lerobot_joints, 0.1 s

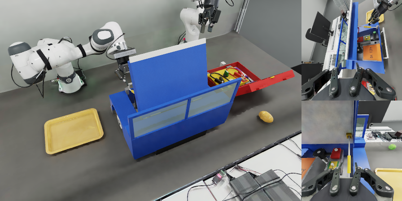R joints -43 76 108 -141 -115 80 97, 473 -195 308, 75 0 -66, 0 -100 0, 42. L joints -63 -20 30 -114 7 133 56, 527 220 556, 47 -39 -79, -87 -9 -48, 52. Camera 1335 -459 1077, -64 29 -71, 41 91 0
{"right_j1.pos": -42.9, "right_j2.pos": 76.5, "right_j3.pos": 108.0, "right_j4.pos": -141.3, "right_j5.pos": -115.4, "right_j6.pos": 80.1, "right_j7.pos": 96.6, "right_grip.pos": 49, "left_j1.pos": -62.9, "left_j2.pos": -20.1, "left_j3.pos": 29.9, "left_j4.pos": -113.9, "left_j5.pos": 6.9, "left_j6.pos": 133.1, "left_j7.pos": 56.2, "left_grip.pos": 62}

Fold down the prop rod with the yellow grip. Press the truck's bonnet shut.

{"right_j1.pos": -42.9, "right_j2.pos": 76.5, "right_j3.pos": 108.0, "right_j4.pos": -141.3, "right_j5.pos": -115.4, "right_j6.pos": 80.1, "right_j7.pos": 96.6, "right_grip.pos": 50, "left_j1.pos": -65.1, "left_j2.pos": -15.7, "left_j3.pos": 31.8, "left_j4.pos": -108.0, "left_j5.pos": 3.6, "left_j6.pos": 131.1, "left_j7.pos": 59.8, "left_grip.pos": 61}
